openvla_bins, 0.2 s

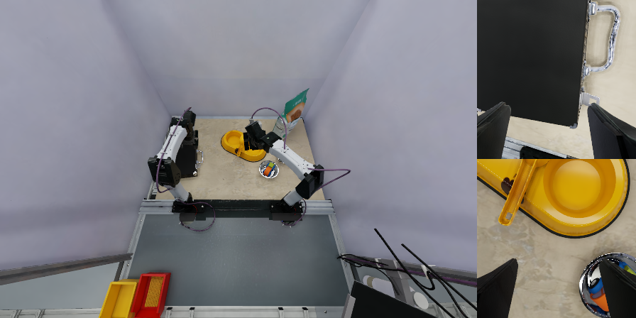R 90 -82 886, -10 -20 97, 99 -13 8, 74. L -318 -81 924, -29 19 94, 96 1 29, 67. Camera 959, 0 -48 -88

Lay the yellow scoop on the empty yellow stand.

done
